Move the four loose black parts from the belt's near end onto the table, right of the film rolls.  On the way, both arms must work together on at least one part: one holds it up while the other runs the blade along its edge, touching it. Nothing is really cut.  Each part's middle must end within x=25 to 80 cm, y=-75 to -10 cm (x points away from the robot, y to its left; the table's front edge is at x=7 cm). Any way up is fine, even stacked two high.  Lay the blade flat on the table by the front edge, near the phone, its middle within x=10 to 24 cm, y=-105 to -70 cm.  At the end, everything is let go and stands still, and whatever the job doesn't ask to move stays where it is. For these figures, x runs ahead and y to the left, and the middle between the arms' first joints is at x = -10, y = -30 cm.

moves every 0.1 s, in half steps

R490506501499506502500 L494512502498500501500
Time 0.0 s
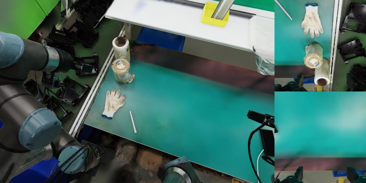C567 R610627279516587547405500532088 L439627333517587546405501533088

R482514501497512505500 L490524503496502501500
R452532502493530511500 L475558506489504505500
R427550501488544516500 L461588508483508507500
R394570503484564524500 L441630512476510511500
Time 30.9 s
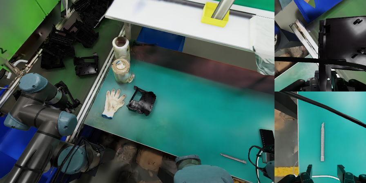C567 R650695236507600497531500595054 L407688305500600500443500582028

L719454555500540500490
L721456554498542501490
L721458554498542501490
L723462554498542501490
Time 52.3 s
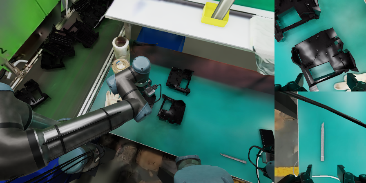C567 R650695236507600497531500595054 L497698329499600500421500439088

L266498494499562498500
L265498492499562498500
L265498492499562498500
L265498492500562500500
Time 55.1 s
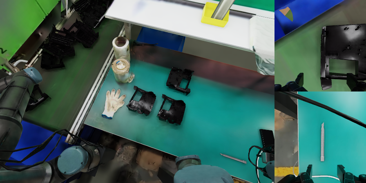C567 R650695236507600497531500595054 L335703326501600499435501576088

hold
hold
hold
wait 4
L500512500500502500470
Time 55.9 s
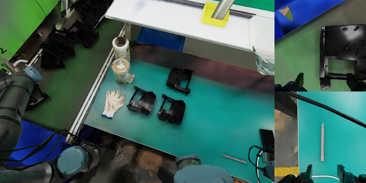C567 R650695236507600497531500595054 L334703326500600500435501576088

L496526501500502500470
L496558501500502500470
L496588499
L498598499500502500482
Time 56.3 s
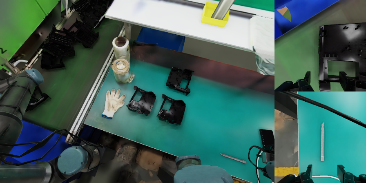C567 R650695236507600497531500595054 L334708326500600500435500576060

L498600499
L499586496
L501572496
L501550496
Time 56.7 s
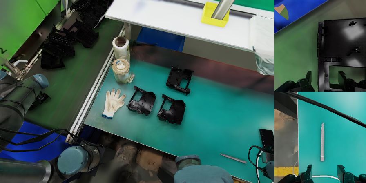C567 R650695236507600497531500595054 L333718326500600500436500577058

L501532498
L501518498500500500460
L501510498500500500460
L501506498500500500460
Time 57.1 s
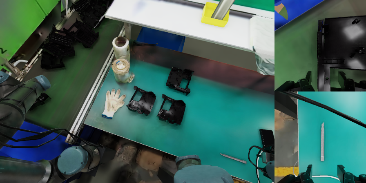C567 R650695236507600497531500595054 L333721326500600500436500577053

L501504498
L503504497498500501460
L501504498498500501468
L503502497498500501472
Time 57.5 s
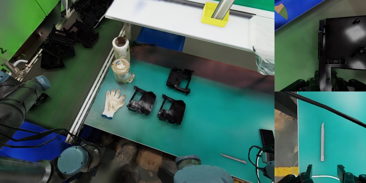C567 R650695236507600497531500595054 L333721326500600500436500577028

L501502498500500500472
L501502498499500498472
hold
hold
hold
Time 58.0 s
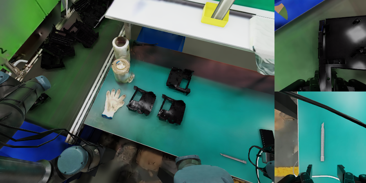C567 R650695236507600497531500595054 L333721326500600500436500577028

hold
L502492499
L502482499
L502456499
L502430501
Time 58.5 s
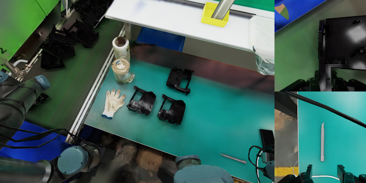C567 R650695236507600497531500595054 L333720326501600500436501577028

L501394502
L501368502
L501364502
L501366502
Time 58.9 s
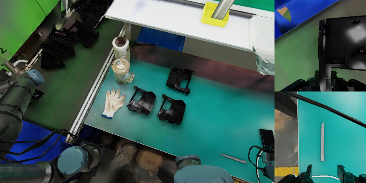C567 R650695236507600497531500595054 L333709326501600500436501577028

L501390502
L501412502
L502442501
L502464499
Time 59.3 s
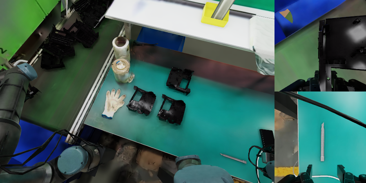C567 R650695236507600497531500595054 L333696326501600500436501577028

L502478501
L501488502
L501492502
L501494502
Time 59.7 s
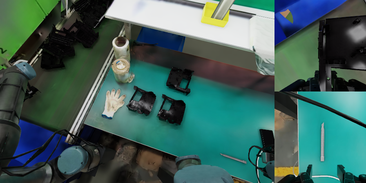C567 R650695236507600497531500595054 L333694326501600500436501577028

L501494502
L501494502
L501494502
hold
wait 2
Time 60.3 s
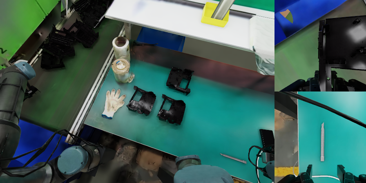C567 R650695236507600497531500595054 L333693326500600500436500577028

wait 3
L512500498
L525498499500504500490
L560492498500510500490
L591486497500516500490
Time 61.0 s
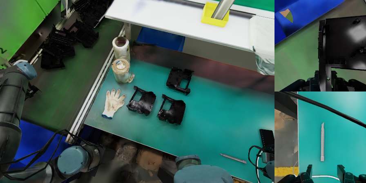C567 R650695236507600497531500595054 L336693326500600500437500578028

L635478497500522500490
L670472496498528501490
L695468495498532501490
L711464494498536501490
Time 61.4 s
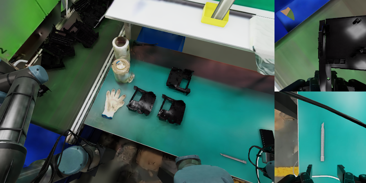C567 R650695236507600497531500595054 L355689327500600500446500584028

L717464493500536500490
L721462491500538500490
L722464493500538500490
L724464493500538500490
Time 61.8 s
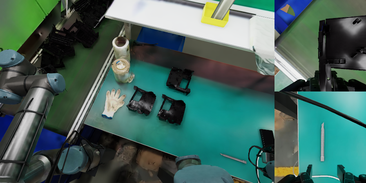C567 R650695236507600497531500595054 L378685327500600500458500591028

L725464497500538500490
L723466499500538500490
L725468505498538501490
L724470509498538501490
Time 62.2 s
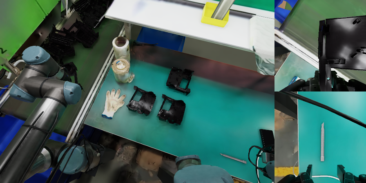C567 R650695236507600497531500595054 L409680327500600500475500597028

L725472518498538501490
L725472526500538500490
L724478535500538500490
L723482541500536500490
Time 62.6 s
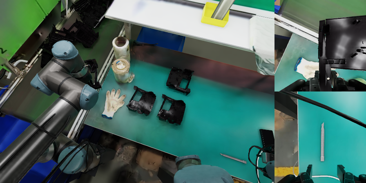C567 R650695236507600497531500595054 L432677330500600500488500599028

L724486549500536500490
L724488555500536500490
L720492565500538500490
L718496572500538500490
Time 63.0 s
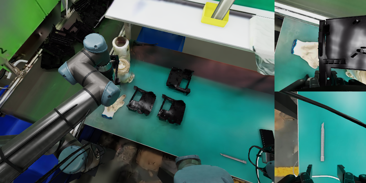C567 R650695236507600497531500595054 L462675337500600500506500600028

L717502581500538500490
L714506586500538500490
L713508590500538500490
L712510592500538500490
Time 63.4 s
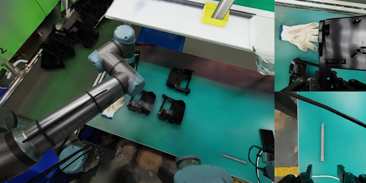C567 R650695236507600497531500595054 L488675347500600500521500598028

L708522594500538500490
L706534592500538500490
L682558583500532500490
L660578573500526500490
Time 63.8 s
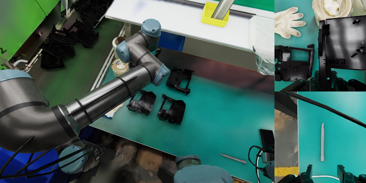C567 R650695236507600497531500595054 L510677357500600500534500594028

L624602557500518500490
L595620544500512500490
L563634529500506500490
L541644519
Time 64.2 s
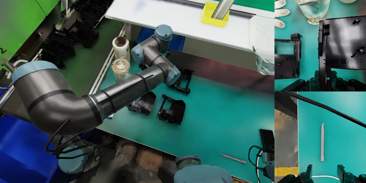C567 R650695236507600497531500595054 L525691364500600500541500591028

L522650510
L510656505
L504654501
L500650500
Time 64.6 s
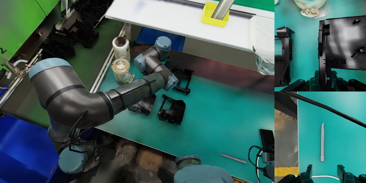C567 R650695236507600497531500595054 L527709365501600500542499591028

L499626498
L498604499
L498580499
L498564499
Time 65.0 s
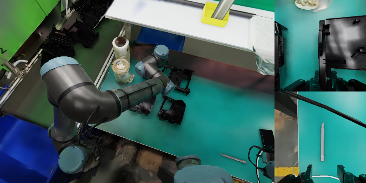C567 R650695236507600497531500595054 L527720365501600500542499591028

L498544499
L498530499
L498518499499500502530
L498512499499500502530
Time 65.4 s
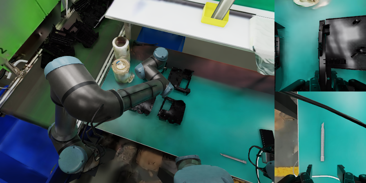C567 R650695236507600497531500595054 L527725365500600500542500591028

L498508499499500502530
L498504499500500500530
L500502500500500500526
L500500500500500500511
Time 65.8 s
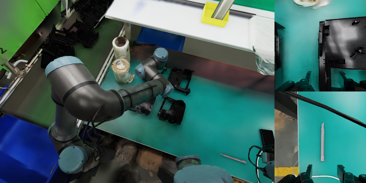C567 R650695236507600497531500595054 L527726365500600500542500591058

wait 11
L500488500
L500476500
L500440500500500500530
L501406502500500500530
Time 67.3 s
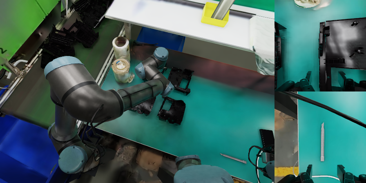C567 R650695236507600497531500595054 L527724365500600500542501591058

L496364499500500500530
L491330498500500500530
L464314490502500499519
L437308484
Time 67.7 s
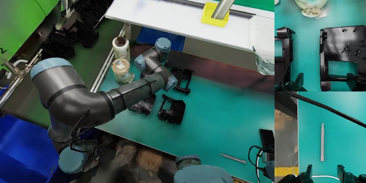C567 R650695236507600497531500595054 L526709365499600499542501591088

L411332477
L398358473
L408394473
L422426478
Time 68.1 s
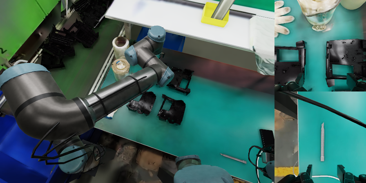C567 R650695236507600497531500595054 L515688362500600500542500591088

L447454485
L466474491
L480486496
L489494497
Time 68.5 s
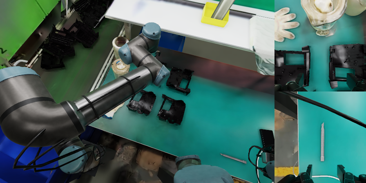C567 R650695236507600497531500595054 L510683360500600500542500591088

L493498498
hold
hold
hold
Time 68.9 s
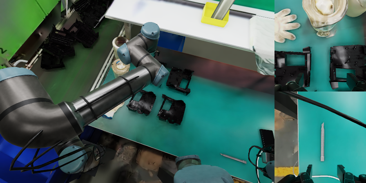C567 R650695236507600497531500595054 L509683360500600500542500591088

L504502501
L504502501
L504502501
L504502501
L504502501
L504502501
L504502501
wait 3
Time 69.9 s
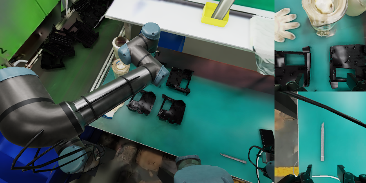C567 R650695236507600497531500595054 L510683360500600500542500591088

hold
hold
hold
hold
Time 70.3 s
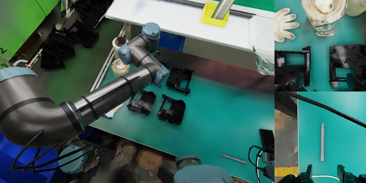C567 R650695236507600497531500595054 L510683360500600500542500591088

hold
hold
hold
hold
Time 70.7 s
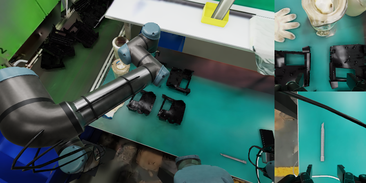C567 R650695236507600497531500595054 L510683360500600500542500591088

hold
hold
hold
hold
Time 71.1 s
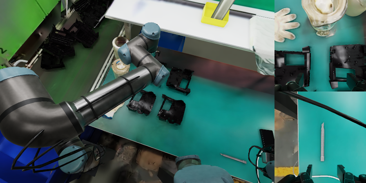C567 R650695236507600497531500595054 L510683360500600500542500591088

done
